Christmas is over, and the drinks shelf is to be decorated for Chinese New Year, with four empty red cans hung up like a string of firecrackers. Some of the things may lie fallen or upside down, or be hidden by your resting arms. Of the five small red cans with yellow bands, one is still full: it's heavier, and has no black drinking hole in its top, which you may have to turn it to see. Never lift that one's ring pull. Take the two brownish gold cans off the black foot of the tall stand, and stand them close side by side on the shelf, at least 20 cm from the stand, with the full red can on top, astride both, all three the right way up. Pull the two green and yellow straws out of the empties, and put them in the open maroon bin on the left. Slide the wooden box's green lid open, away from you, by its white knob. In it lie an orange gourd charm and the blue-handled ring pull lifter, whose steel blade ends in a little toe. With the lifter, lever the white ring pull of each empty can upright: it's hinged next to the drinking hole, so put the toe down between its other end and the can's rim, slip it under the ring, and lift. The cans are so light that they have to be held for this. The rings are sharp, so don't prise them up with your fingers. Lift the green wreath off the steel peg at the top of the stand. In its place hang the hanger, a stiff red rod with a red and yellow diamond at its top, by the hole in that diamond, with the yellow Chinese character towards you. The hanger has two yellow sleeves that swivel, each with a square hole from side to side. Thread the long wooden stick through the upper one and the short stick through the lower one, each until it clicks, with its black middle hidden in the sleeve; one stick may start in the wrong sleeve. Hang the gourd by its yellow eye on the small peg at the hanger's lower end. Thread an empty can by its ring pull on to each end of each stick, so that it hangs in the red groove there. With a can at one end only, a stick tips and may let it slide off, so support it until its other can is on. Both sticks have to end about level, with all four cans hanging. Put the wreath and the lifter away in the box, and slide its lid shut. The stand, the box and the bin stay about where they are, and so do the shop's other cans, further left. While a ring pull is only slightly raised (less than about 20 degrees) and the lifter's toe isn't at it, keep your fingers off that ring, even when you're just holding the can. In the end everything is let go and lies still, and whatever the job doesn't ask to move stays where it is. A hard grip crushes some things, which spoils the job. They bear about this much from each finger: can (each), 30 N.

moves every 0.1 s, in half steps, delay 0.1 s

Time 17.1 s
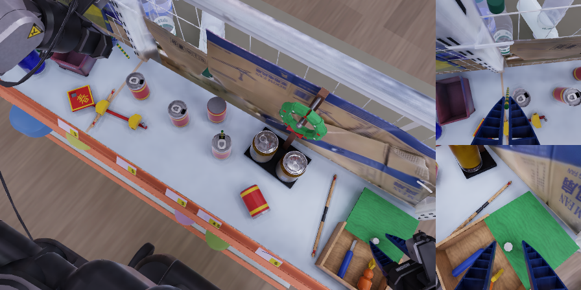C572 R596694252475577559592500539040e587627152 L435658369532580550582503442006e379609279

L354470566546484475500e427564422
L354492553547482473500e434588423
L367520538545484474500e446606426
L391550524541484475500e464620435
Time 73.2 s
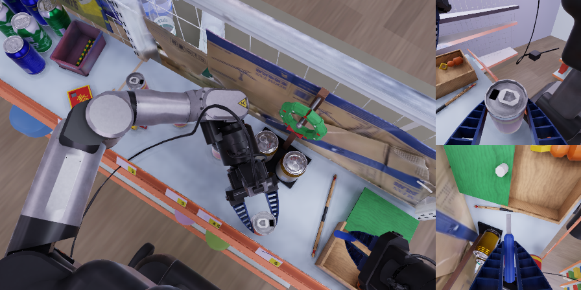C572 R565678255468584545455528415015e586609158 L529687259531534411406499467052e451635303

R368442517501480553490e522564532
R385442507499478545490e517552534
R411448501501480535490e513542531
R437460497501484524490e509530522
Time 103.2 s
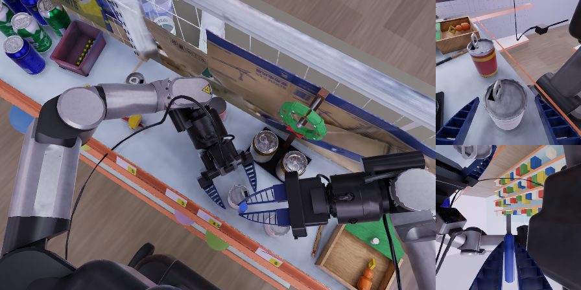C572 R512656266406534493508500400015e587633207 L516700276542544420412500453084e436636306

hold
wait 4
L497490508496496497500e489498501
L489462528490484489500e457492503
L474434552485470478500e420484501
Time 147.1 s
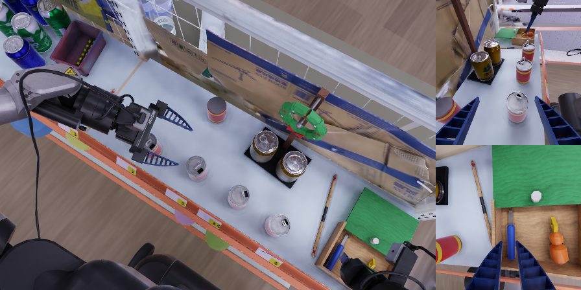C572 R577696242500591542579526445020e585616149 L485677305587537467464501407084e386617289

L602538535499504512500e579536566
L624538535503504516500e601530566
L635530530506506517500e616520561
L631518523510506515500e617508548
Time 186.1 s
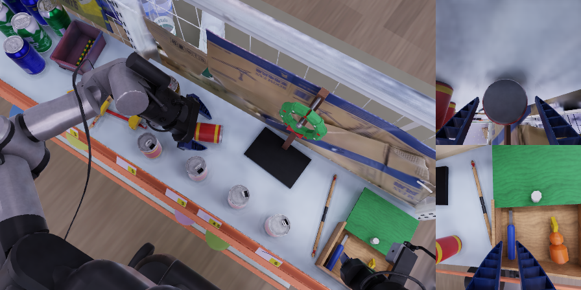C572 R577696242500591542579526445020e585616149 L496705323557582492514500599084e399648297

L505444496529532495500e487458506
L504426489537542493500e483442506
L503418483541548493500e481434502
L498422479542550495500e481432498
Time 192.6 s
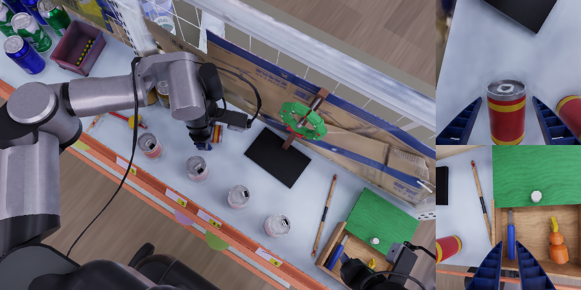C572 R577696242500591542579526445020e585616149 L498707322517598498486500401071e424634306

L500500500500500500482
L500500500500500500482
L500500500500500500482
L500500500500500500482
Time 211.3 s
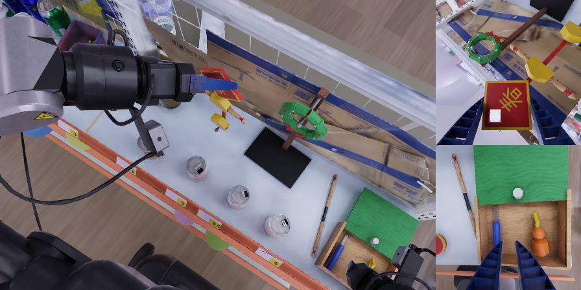C572 R585696234508596527581509442020e584606156 L505620316584549522446571546065e385600281

R539492452454490482500e495420591
R520492468455488486500e496436602
R501498484462486490500e496458602
R489504492469486495500e495476585
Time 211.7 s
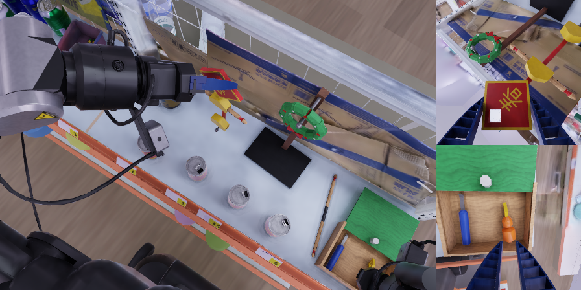C572 R589694227517598498585484449020e583593171 L505620316584549522446571546065e385600281

R489506496481490498500e497490557
R496504500493496499500e499496525
hold
hold
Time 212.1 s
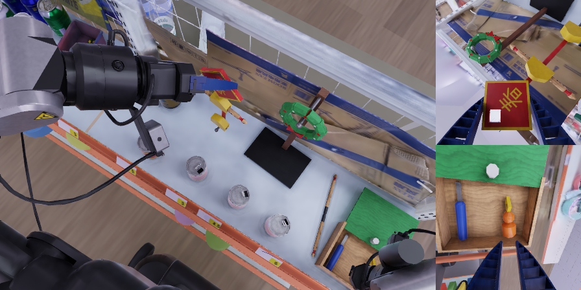C572 R588695226518598491587480454020e583591179 L505620316584549522446571546065e385600281

hold
hold
R504512498500500500520
R505524497500500500520
R507530497497500499512
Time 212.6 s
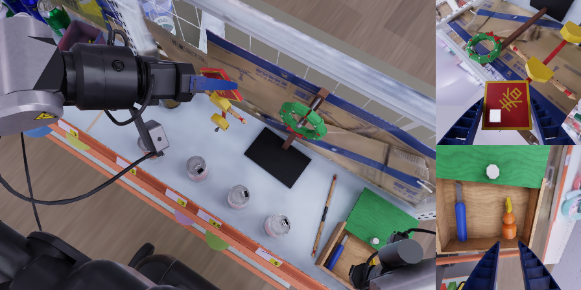C572 R588697226518598491587480454038e583591180 L505620316584549522446571546065e385600281

R506530495
R505520496
R505522493500498500500
R507526497
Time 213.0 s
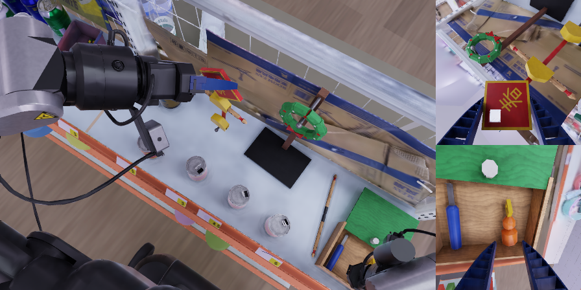C572 R589702226519598491587479455040e584592183 L505620316584549522446571546065e385600281

R505530493
R505528493
R506522495
R503512496500500500492
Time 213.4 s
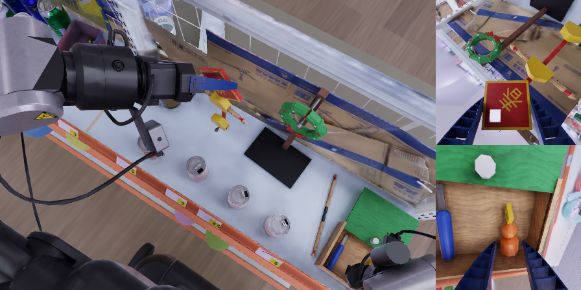C572 R590707225519598491587479456040e584594184 L505620316584549522446571546065e385600281

R502504499500500500492
R501500497500500500484
R499500498500500500484
R499500498500500500484
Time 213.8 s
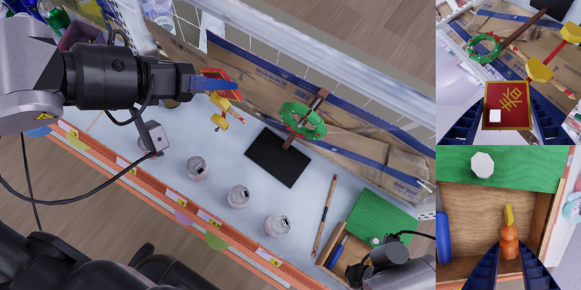C572 R590707226519598491587479456027e584594185 L505620316584549522446571546065e385600281

R499500498500500500484
R499500498498500501492
R499500498500500500492
R499488498500500500492
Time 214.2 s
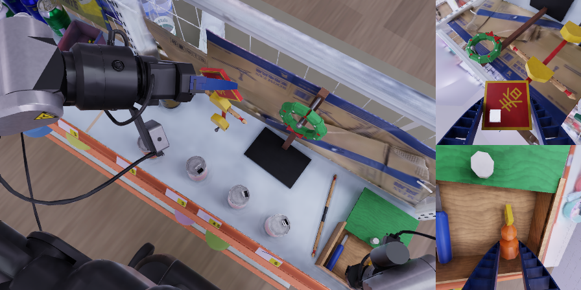C572 R590707225519598491587479456027e584594184 L505620316584549522446571546065e385600281

R500478500
R502470504
R501468506
R501466506
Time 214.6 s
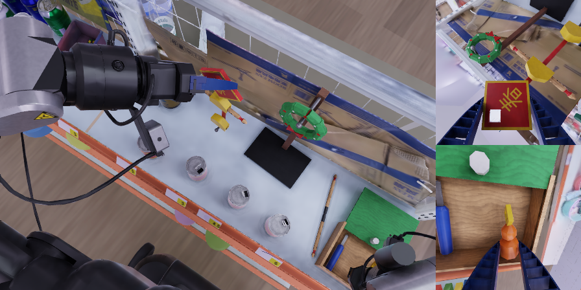C572 R590702224518598490587479456027e584593181 L505620316584549522446571546065e385600281

R501468506
R498468505
R498474505
R499486507
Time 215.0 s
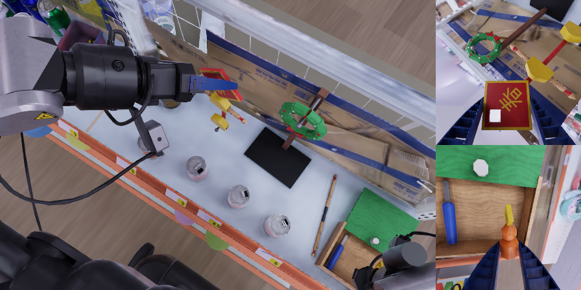C572 R590697225519598490587479456027e584592179 L505620316584549522446571546065e385600281

R500494504
R500496504
R500496504
R500498504
R502498504
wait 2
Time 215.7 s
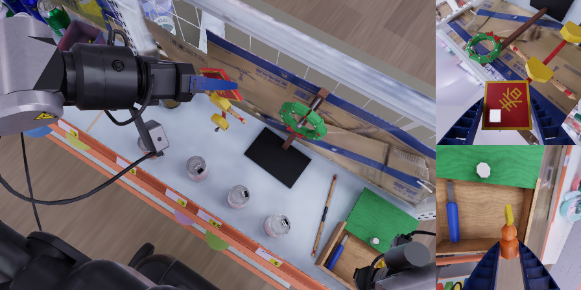C572 R590696225519598491587479456027e583592178 L505620316584549522446571546065e385600281

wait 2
R503498501e499500498
R509494505504500500490e500500487
R519490506511498499490e500502469
R527488509517498498490e500506453
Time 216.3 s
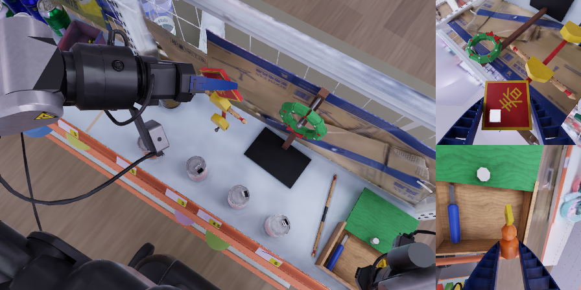C572 R592695226519598494588481456027e583593175 L505620316584549522446571546065e385600281

R528488513521496498490e501514442
R526488521526494499490e501524433
R518490529530492501490e503538429
R508494539533488504490e503552429
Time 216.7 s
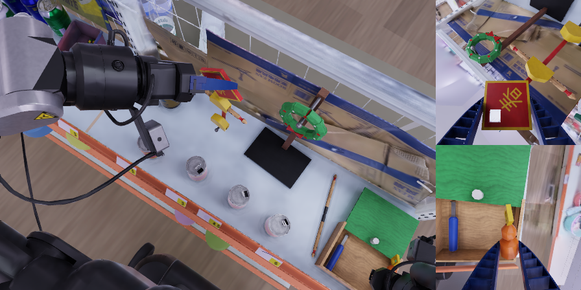C572 R598692231520597513589487457027e584597163 L505620316584549522446571546065e385600281

R494498552537484507490e506568435
R477502567539478508490e508580447
R458504583542474509490e512596461
R425502616547462510490e518616482
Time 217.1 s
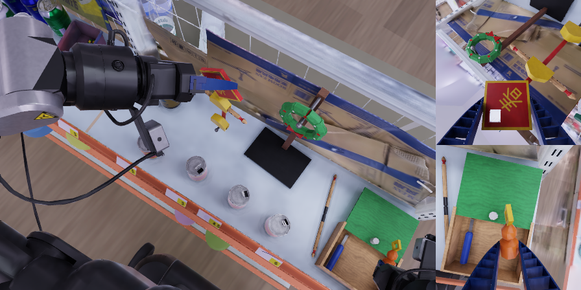C572 R596692243513591540595501468027e585612154 L505620316584549522446571546065e385600281

R397492632547458510490e518618509
R382478633546456507490e516608532
R357468632545450505490e514602551
R338456625544448503490e511592568
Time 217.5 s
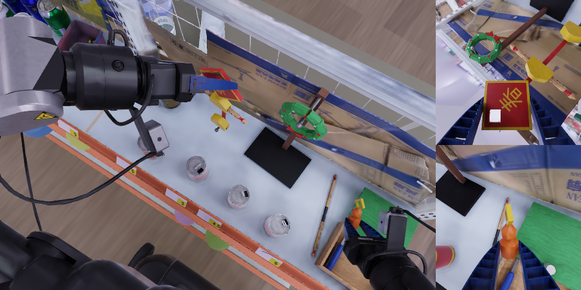C572 R574689269492573567599510502027e588633158 L505620316584549522446571546065e385600281

R326444613543448501490e507580583
R320438596540448500490e502566590
R323436575537448498490e498552592
R332436553534452497490e494538589
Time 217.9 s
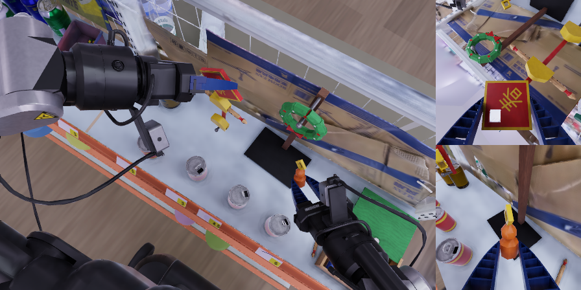C572 R540677289465553578592504539027e589647173 L505620316584549522446571546065e385600281

R349442533530458497490e492528580
R374454519524466495490e490518567
R407466510518476496490e491510551
R441480502510484497490e494504529
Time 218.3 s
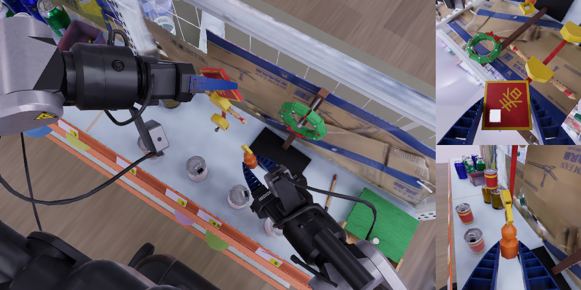C572 R515667294448540576580492559027e588652186 L505620316584549522446571546065e385600281

R475492499504492500490e497502512
R492498497
hold
R499504498
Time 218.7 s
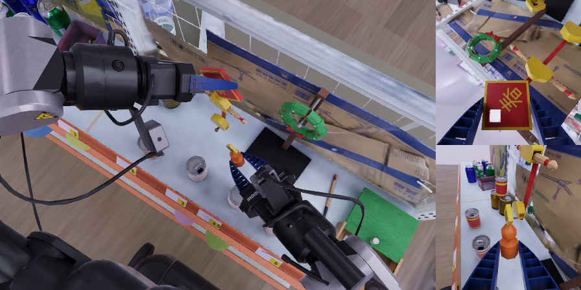C572 R512666294446539575578491562027e586653190 L505620316584549522446571546065e385600281

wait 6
R493520521498502501490e490516520
R471568563497504499490e466548559
R440612587496502497490e443566588
R429604565494498496490e445554575
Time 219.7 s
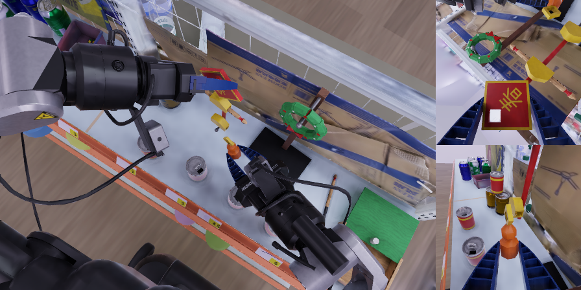C572 R507678305448540576580490560027e583658195 L505620316584549522446571546065e385600281

R458552527e470524539
R488510508
hold
hold
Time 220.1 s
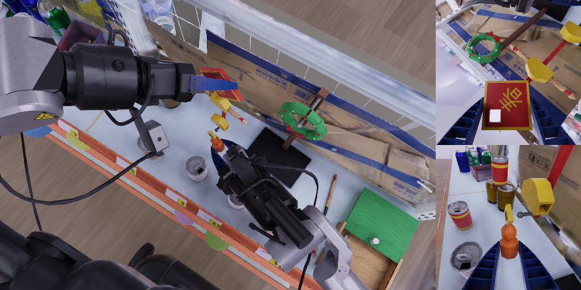C572 R501685308448542574579491561027e577663203 L505620316584549522446571546065e385600281

hold
R502500504
R504498503
R504498503
R505500502
R508500507
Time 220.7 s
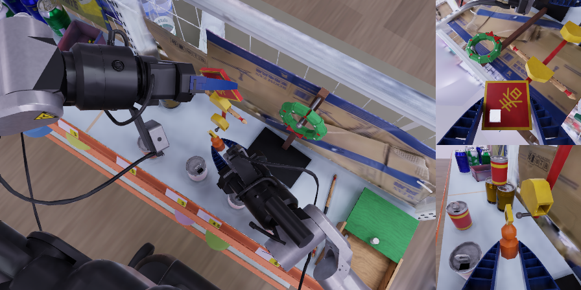C572 R502685308448542574579491561027e578663203 L505620316584549522446571546065e385600281

R510500511
R512498512
R512500510
R512500510
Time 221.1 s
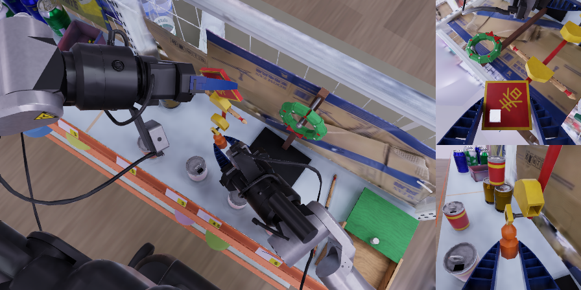C572 R503685310448542574579491561027e578662204 L505620316584549522446571546065e385600281

R510502511
R509502509
R510502506
R509504505
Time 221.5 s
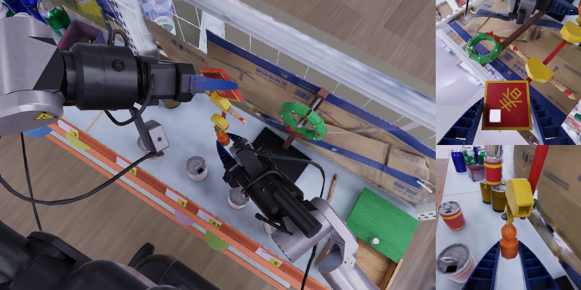C572 R505685312447542574579491561027e578661204 L505620316584549522446571546065e385600281

R510504506
R506502504
R504500503
R502500499502500499524
